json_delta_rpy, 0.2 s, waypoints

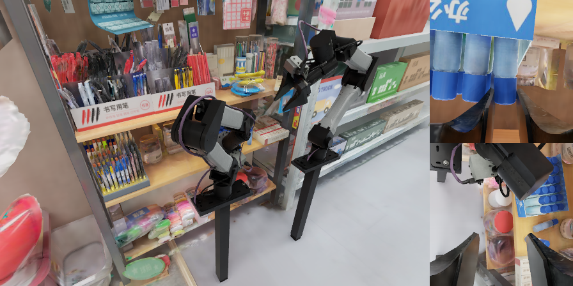R 36 -18 304, 24 78 -58, 92 1 40, 47. L 208 154 98, 67 11 -74, -26 96 -10, 21. Camera -519 521 604, 76 -39 -53, -46 -89 -1

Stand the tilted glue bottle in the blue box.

{"right": {"position": {"x": 1.2, "y": -2.7, "z": -2.7}, "rotation": {"roll": -0.9, "pitch": -0.4, "yaw": 0.0}, "grip": 0.55}, "left": {"position": {"x": -2.6, "y": 8.8, "z": -4.0}, "rotation": {"roll": 4.2, "pitch": 0.8, "yaw": 0.0}, "grip": 0.10}}
